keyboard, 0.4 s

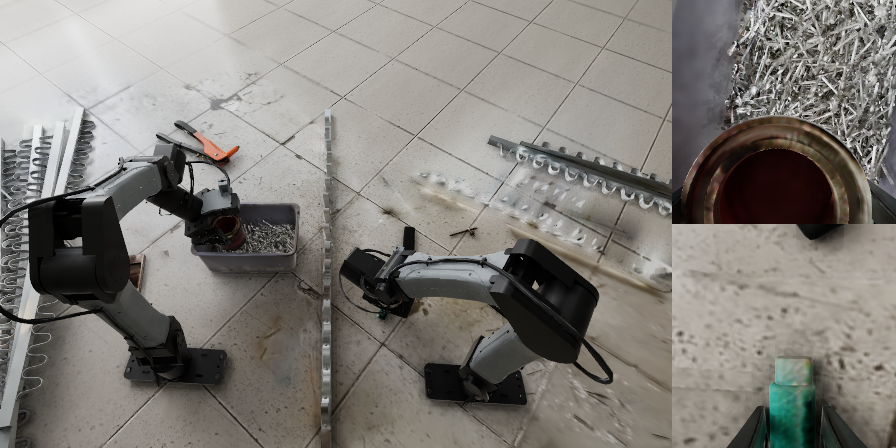R 135 814 341, 15 94 31, 89 0 -45, 28. L -254 737 484, 50 86 9, 17 1 -98, 74. Camera 828, 1 83 56, 100 -1 0

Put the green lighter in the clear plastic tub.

R> a1 r1 w2 i1 x28 L> a1 f1 w1 z15
